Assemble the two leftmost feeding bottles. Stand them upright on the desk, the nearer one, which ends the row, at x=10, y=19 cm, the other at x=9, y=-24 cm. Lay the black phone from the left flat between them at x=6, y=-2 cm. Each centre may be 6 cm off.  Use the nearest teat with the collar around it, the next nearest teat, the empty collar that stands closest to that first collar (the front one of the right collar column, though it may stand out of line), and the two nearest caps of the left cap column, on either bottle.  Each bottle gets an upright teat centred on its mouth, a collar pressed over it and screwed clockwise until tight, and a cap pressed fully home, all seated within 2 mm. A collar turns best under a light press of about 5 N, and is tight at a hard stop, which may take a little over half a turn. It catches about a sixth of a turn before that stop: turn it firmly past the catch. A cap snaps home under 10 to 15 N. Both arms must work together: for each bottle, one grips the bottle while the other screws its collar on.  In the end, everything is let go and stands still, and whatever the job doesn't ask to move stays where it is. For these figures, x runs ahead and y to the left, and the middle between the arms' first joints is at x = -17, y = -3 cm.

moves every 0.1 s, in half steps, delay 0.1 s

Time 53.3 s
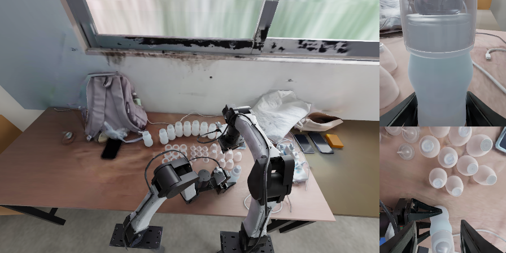C548 R546661352500600504592498538048 L553689333594518530531497405049

R445508512500482500500 L450436495508502497490
R441508512502480501500 L442430489509504495490
R424510512502474501500 L427422487509504495490
R443508511502480501500 L455424494510504491490
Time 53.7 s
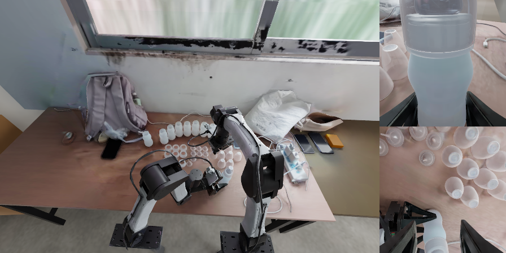C548 R536663352500600503587498549048 L542689331592526531533496406049

R449506514504482502500 L456424492513506490490
R448506515504482502500 L444430488512506492490
R435508516504476502500 L427430487511506494490
R451508514504482502500 L456430492515506489490
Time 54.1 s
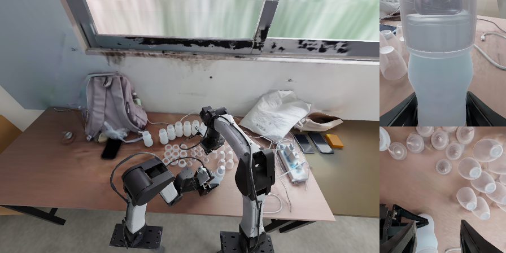C548 R527664353500600503582498557048 L531686329590530531534495406049

R456506512504484502500 L456434491515508489490
R455504514506484502500 L444444488512506492490
R444506516506480502500 L426442486512506492490
R457506515506484502500 L456438491516508487490
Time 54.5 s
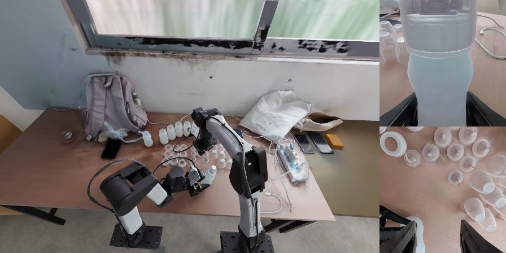C548 R519666353500600503577498564048 L520683328589533532535495407049

R462508514504484502500 L455446488518510488490
R462506514506486502500 L443456485515508491490
R453510515506484502500 L426456485514506493490
R464508513504486502500 L455450488517510490490
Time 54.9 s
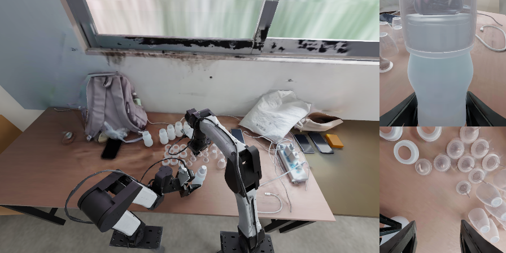C548 R513667354499600503572498569048 L509682327588534533537494407049

R468510515504488502500 L457450489520512489490
R466512514504488502500 L443458485518510492490
R462514513504488502500 L435458484518510492490
R458518513504488502500 L436454488525510491490
